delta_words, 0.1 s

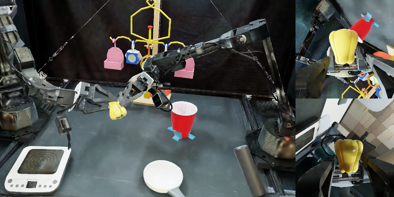R -72 421 725, -47 35 -81, 42 -72 -56, 42. L -99 412 726, 91 35 20, -40 70 59, 62. Camera 618, 2 47 88, 100 -4 0

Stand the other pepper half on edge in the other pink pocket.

R tipaway 0 close 42 L right 2 up 3 near 3 tipnear 1 open 1
